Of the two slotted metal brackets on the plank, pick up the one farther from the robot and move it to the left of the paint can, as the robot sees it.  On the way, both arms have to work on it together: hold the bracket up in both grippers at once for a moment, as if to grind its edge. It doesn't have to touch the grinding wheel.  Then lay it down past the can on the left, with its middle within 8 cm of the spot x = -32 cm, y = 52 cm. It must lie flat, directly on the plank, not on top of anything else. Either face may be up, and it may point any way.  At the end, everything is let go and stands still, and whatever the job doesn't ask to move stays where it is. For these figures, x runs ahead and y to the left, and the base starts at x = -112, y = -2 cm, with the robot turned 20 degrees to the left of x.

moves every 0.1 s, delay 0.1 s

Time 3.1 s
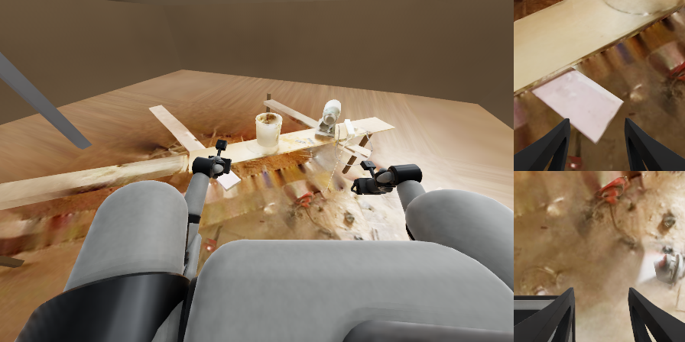C546 R620641349501589545600500499046e600595251 L461627378510566575598507481046e450604262

B519494505
B519495505
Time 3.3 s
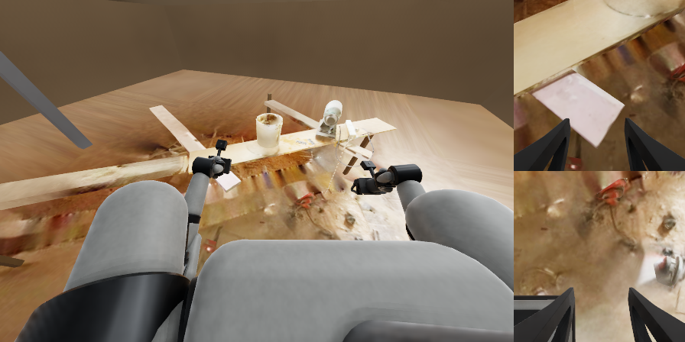C546 R620641349501589545600500499046e600595251 L461627378510566575598507481046e450604262

B518495505
B518495505
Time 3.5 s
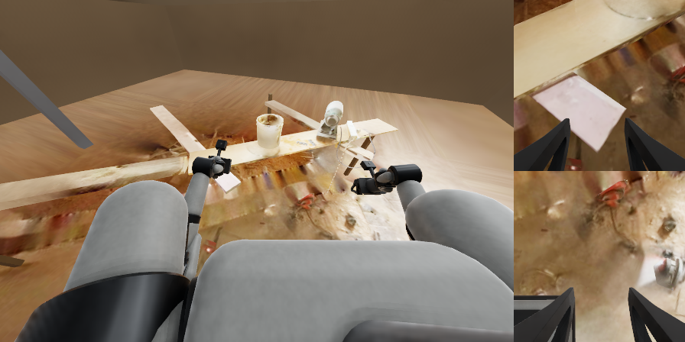C546 R620641349501589545600500499046e600595251 L461627378510566575598507481046e450604262

B518495505
B518494505
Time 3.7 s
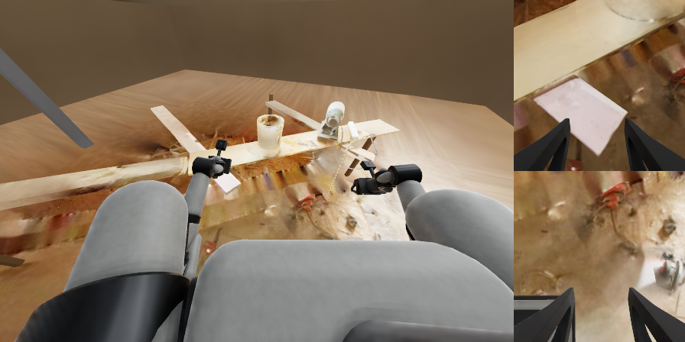C546 R620641349501589545600500499046e600595251 L461627378510566575598507481046e450604262

B518494505
B518494505
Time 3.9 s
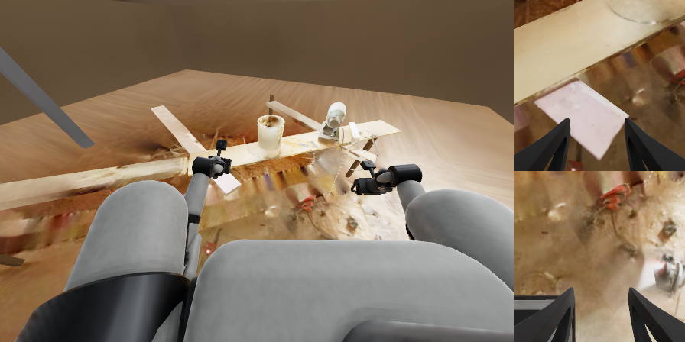C546 R620641349501589545600500499046e600595251 L461627378510566575598507481046e450604262

B518495505
B518495505
